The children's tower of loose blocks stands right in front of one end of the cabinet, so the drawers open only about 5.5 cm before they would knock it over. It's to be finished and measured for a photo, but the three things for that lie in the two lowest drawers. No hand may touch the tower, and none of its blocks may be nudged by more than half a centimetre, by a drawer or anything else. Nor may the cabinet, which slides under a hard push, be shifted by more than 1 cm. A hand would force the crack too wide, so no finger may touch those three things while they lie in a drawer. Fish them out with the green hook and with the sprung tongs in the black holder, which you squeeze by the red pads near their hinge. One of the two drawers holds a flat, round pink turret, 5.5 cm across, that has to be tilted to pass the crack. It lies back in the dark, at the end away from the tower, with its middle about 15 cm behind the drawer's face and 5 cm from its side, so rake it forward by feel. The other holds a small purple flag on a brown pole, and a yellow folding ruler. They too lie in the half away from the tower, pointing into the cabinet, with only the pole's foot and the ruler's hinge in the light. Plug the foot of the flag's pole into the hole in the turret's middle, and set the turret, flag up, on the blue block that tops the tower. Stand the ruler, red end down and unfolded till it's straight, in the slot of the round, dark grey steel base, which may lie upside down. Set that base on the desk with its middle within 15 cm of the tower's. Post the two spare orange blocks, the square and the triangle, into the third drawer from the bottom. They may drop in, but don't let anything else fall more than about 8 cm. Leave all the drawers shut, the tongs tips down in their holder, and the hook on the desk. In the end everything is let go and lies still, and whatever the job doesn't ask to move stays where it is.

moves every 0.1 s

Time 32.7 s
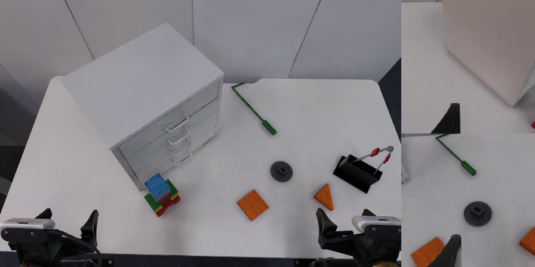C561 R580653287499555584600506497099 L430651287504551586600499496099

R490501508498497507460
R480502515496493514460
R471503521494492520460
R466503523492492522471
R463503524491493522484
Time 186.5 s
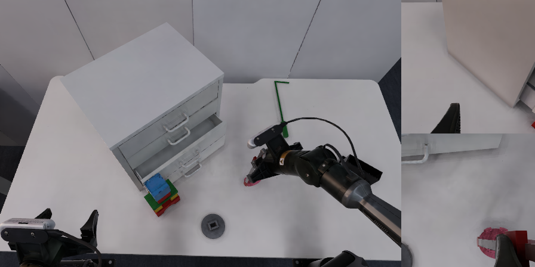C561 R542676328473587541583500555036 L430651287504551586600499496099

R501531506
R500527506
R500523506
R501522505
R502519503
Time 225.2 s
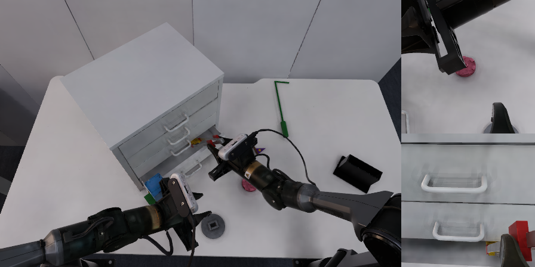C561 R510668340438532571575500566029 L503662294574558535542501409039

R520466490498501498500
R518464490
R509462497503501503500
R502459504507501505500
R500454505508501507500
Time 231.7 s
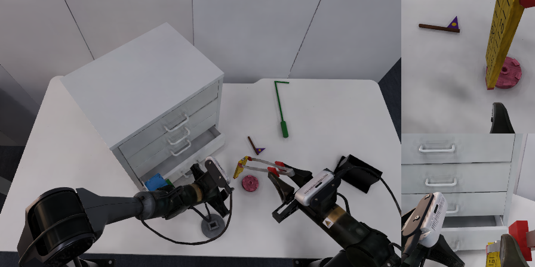C561 R544647310444526578581499559029 L520692316566563541553500415039

R503500501 L501497505
R503500501 L500497504
R503500501 L500497504
R503500501 L500497504
R503500501 L500497504
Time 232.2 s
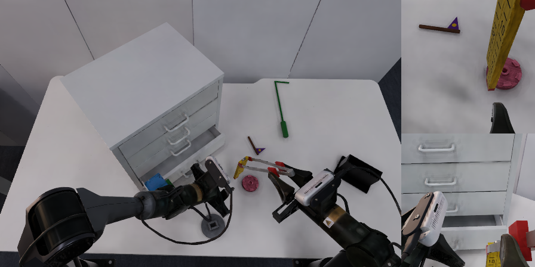C561 R544647310444526578581499558029 L521692316566563541553500415039

R503500501 L500497504
R502499501 L500498503
R501499501 L500498502
hold
hold
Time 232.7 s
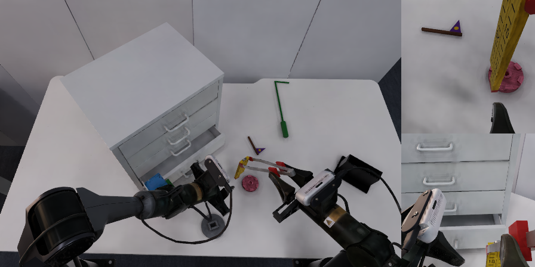C561 R544647310444527579581499558029 L521691317566562542554500416039

hold
R500499500500500500500 L507509508500497501500
L512518514499495502500
L515521516498495503500
L511516510498496503500
L511510507499498502500
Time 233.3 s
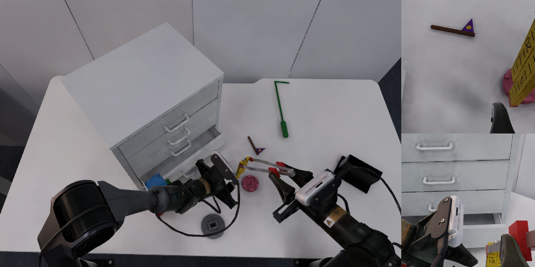C561 R544647310444527579581499558029 L525696323562563546559501419039

L511508505
L511507504
L508506501
L507505500
L506504500
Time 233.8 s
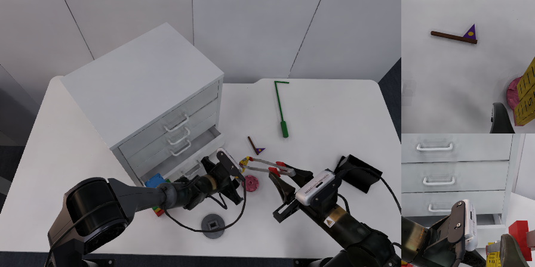C561 R544647310444527579581499558029 L529698326562563547560501420039

L507503501
L507503501
L507504501
L504504500
L502504498
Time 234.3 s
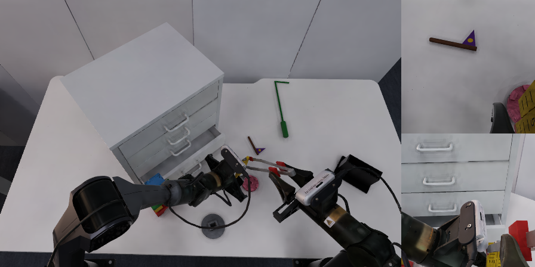C561 R544647310444527579582499558029 L531698328562563547560501420039

L500504497
L500503497498500502461
L500503497498500502461
L500503497498500502476
L500503496499501501493
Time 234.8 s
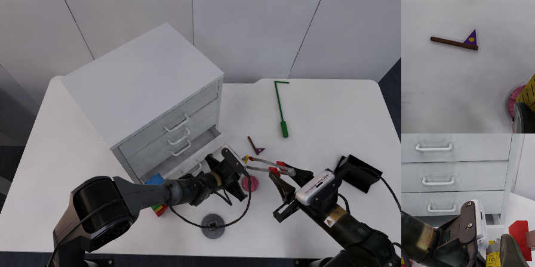C561 R545647311445527579582499558029 L531698328561564547560501420008

L500503496499501501493
L500503496499501501493
L500503496
L500503496
L500503496
L500503496
L500503496
L500503497
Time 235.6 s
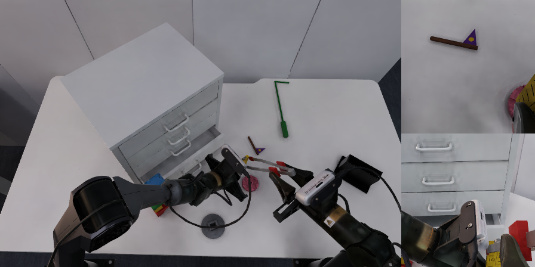C561 R545647310445527579582499558029 L531698328561564547560501420008

L500503497
L500502497
L500502497
L500502498
L500502498
L500502498
L500502498
L500502498
L500502498
L500502498
L500501498
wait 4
R502495498
R504491495
R505487492
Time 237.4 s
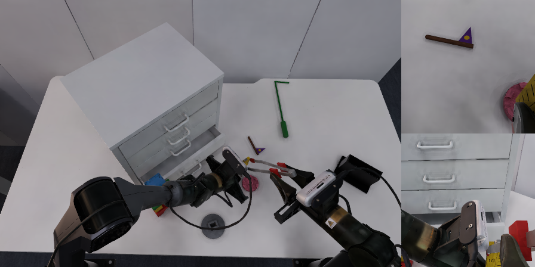C561 R545647309444528578581499558029 L532698326561565545559501419008

R505483492 L498501502
R505480492 L497501504
R506479492 L496501505
R504492494 L497498505
R503503496498500497500 L498496506
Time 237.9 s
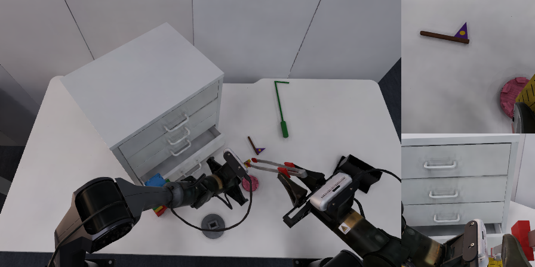C561 R547638307443524579581500558027 L532700325561566544558502418008

R502507499498500496500 L499496506
R502506499499500497500 L499496506
R501506500499500497500 L499496506
R501506500 L499496506
R501506500498500497500 L499496506
R501506500 L499496506
R501506500 L499496506
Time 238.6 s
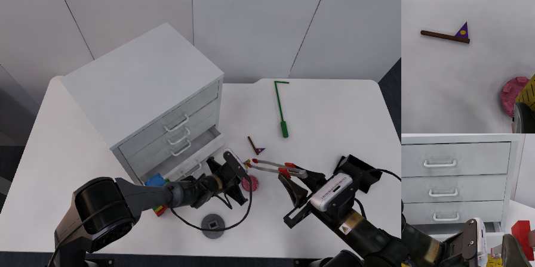C561 R547638306443524579581500558027 L532700326561566544558502418008

R501507500 L499496506
R501507500 L499496505
R501506500 L499496506
R501505500 L500496505
R501505500 L500496504
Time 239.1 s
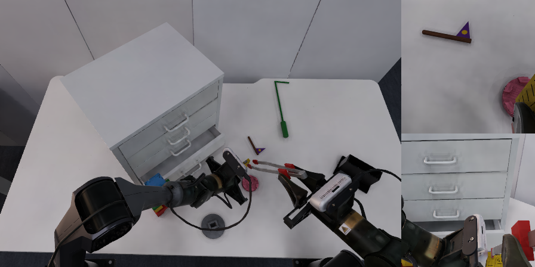C561 R547639306443526578581499559027 L531700326560566544558501419008

R501504500 L500496504
R501503501 L500496504
R501503501 L500496504
R501503501 L500496504
R501503501 L500496504
R501503501 L500496503
R501503501 L501496503
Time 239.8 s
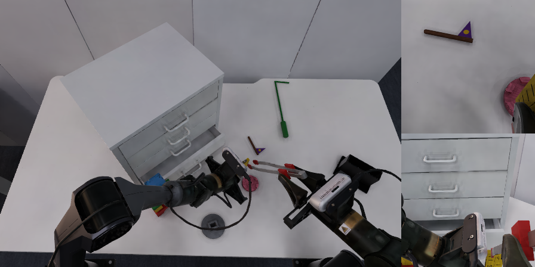C561 R547639306444526578581499559027 L531700326560566545559501419008

R500503500 L501496502
R500503500 L501496502
R500503500 L501496502
R500503500 L501496502
R509502505498505498514 L495495488500503499493
R518501510497510496500 L489494474500506500493
R522500513497512495496 L487492467500507500493
R520507513493512494490 L489488464501509499493
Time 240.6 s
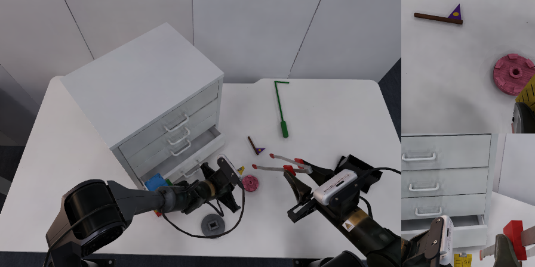C561 R552639309452529583586497551035 L526701319561569540555501416008

R517514514490511494494 L489487462501510498493
R515518513489510494500 L489488463501510498493
R514520513488510494500 L489488462501510499493
R514520514487510494500 L488488461500510499493
R514519513488510495500 L489489463500509499493
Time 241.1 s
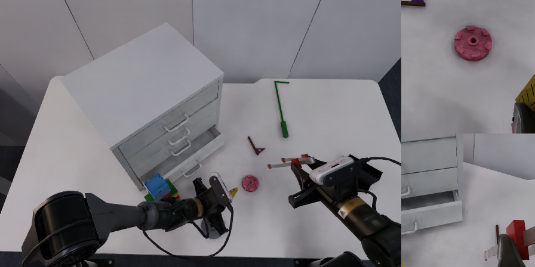C561 R559645315467546583592497538033 L519698303564570531543501410008

R515521514487510495500 L487495463500509499493
R517522515486511496500 L486501463500509500493
R515518512489509497500 L489502473500506500493
R519518513488511497500 L491510483500504501493
R524520515487513498500 L492519491500502501493
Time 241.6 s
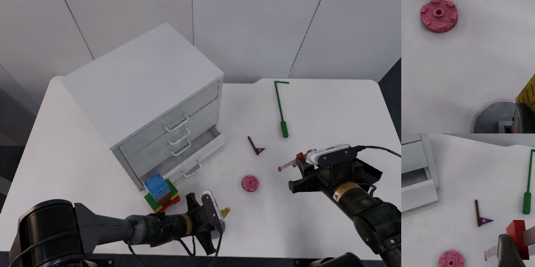C561 R566652321483560578597496525033 L513701292565572524535500406008

R532520516486516498500 L496515495
R538518515487517499500 L498509497
R527512509491512500500 L501502499
R528507507493512500500 L502500499
R533505508494513500500
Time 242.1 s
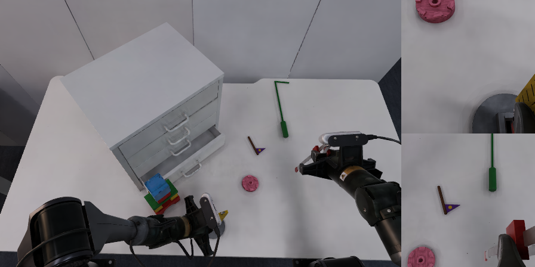C561 R579657326500571571600496504033 L512704291564573524534500406008

R534504508495513500500
R536503507496514500500
R538501506497515500500
R537501506497515501500
R539501505498516501500
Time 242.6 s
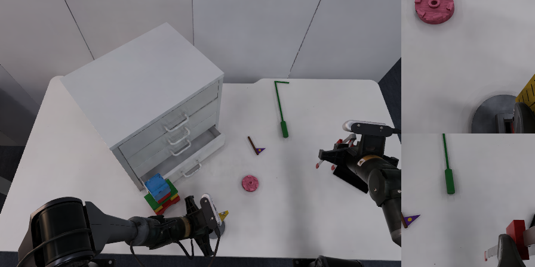C561 R595657329515574566598495483033 L512704291565572524534500406008

R540501505498516502500
R539501504498516502500
R540499504500516502500
R542499504501516502500
R540499503501515501500
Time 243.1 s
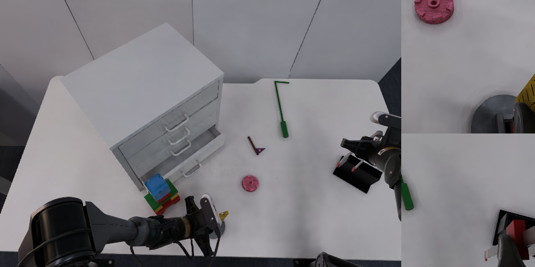C561 R612658331528576559592496461033 L512704291565572524534501406008

R541498505502515501500
R540499505503514501500
R537499505503512500500
R527499503502508499500
R520503503501507500500
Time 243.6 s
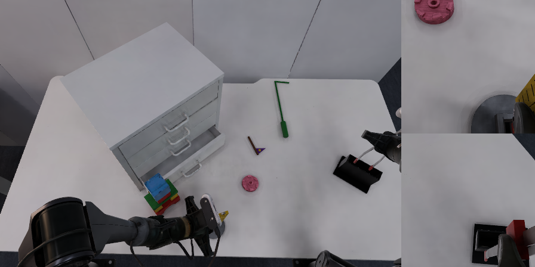C561 R625658332537575555584498446033 L512704291565572524534501406008

R517507503500506500500
R516509503500505501500
R514508503500504501500
R512506503501503500500
R510505504501503501500
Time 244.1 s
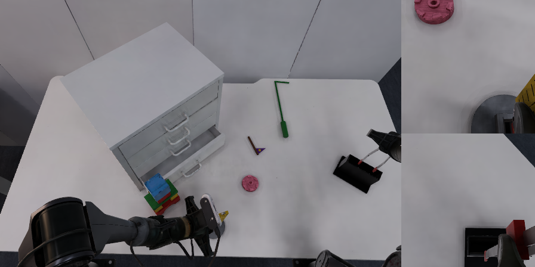C561 R631661333539576551581498441033 L512704291565572524534501406008

R509504503
R509505503501503501500
R508505503501503501500
R506503503
R504501502
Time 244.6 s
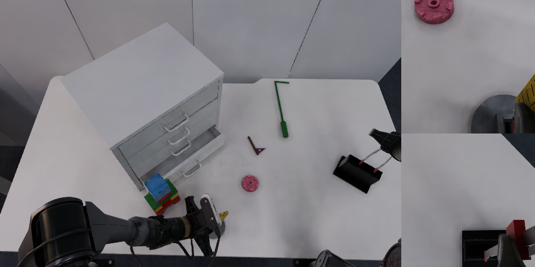C561 R633663334540577550579499439033 L512704291565572524534501406008

R503499501
R503499501
R503499501
R502499501
R502500502
R502500502
R502499502
R502499501
R501499501
R501500501
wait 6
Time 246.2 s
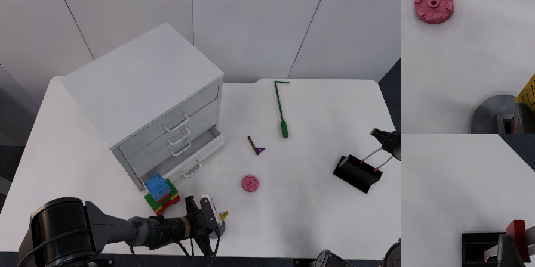C561 R634663334540576551579499439032 L512704291565572524534501406008

hold
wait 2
L498502501
L497505502
L497505502
L498505502
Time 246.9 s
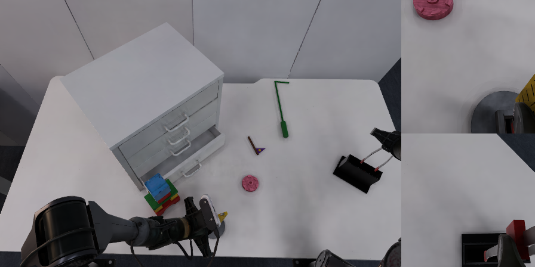C561 R634663334540576551579499438032 L512706291564573524534500406008

L499504502
L500505502
L500506501
L500506502
L500506502
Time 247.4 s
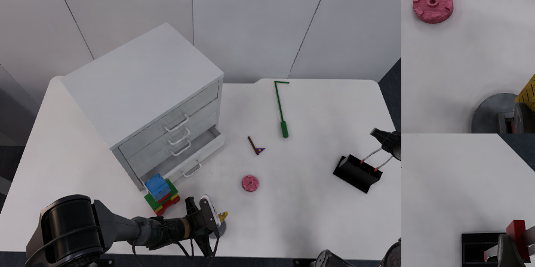C561 R634663334540576550579499438032 L513706291566571524534500406008

L501506502
L502506502
L501507502500500500493
L500500500
L500500500
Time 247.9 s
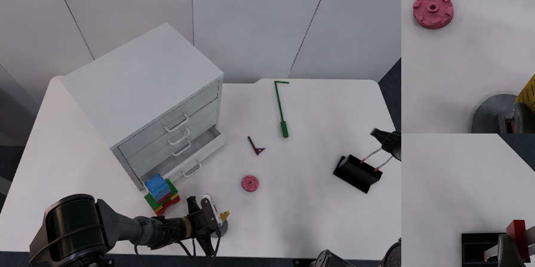C561 R634663334540576550579499438032 L514706291567570525534500406008

hold
L498501500
L497496501499500503493
L496490503498499506493
L497491503499500505493
L500492503
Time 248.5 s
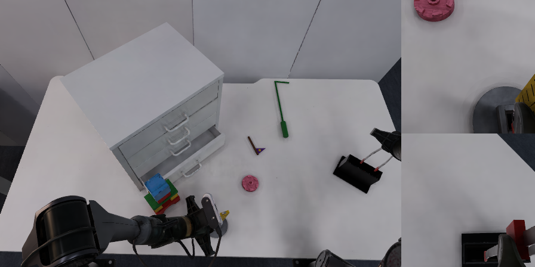C561 R634663334540576550579499438032 L513706291563574523534501406008

L502493503
L502493503
L503493503
L503493503
L503493503
L503493503
L503493503
L502493504
L503493504
L503493504
L503493503
L503493503
L503493503
L502493503
L502493504
L502493504
L502494503
L503493503
L503494503
L502494503
L502493504
L503493503
L502494503
R499510502501500499500 L505494505
R498521504501500498500 L508493508
